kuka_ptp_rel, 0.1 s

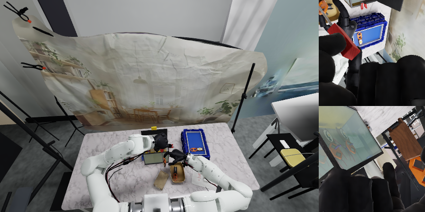R joints -70 -27 38 -100 -7 -33 -7, 365 -100 234, -43 85 -30, -89 -45 0, 48, tips -28 -125 202, -15 -183 198, -30 -137 94, -13 -136 82, 2 -128 80. L joints 11 -59 -36 -118 21 -18 -58, 354 -55 470, 6 4 -100, 52 -85 0, 15, tips -26 154 183, -18 166 177, -29 139 86, -18 136 76, 1 131 70. Camera -122 -17 1337, 70 -4 -71, -8 -100 -2

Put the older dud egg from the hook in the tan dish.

R: PTP_REL {A1 -0.47, A2 -0.48, A3 -0.32, A4 -0.86, A5 -0.86, A6 1.19, A7 -0.52}
R: GRIP(51.1)
L: GRIP(0.0)
